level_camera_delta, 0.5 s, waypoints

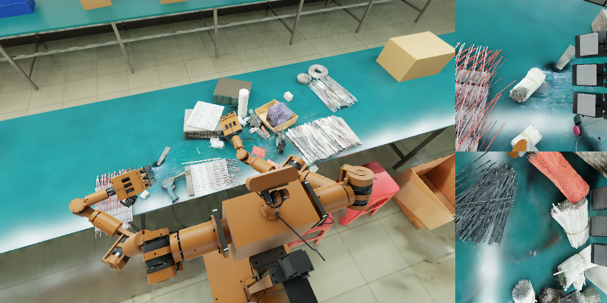R 17 1254 983, 19 98 -6, -59 6 -81, 91, tips -130 -40 142, -196 -142 126, -172 -172 123, -147 -199 110. L -486 1160 535, -45 84 30, 26 -20 95, 69, tips -133 55 132, -163 133 129, -138 161 127, -111 185 115. Camera 1281, 1 83 56, 100 -1 0

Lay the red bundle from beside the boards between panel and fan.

R500500503501500500495i505504502m504503501r505504502 L501503500501500500499t500501499i500500500m500500500r500500500
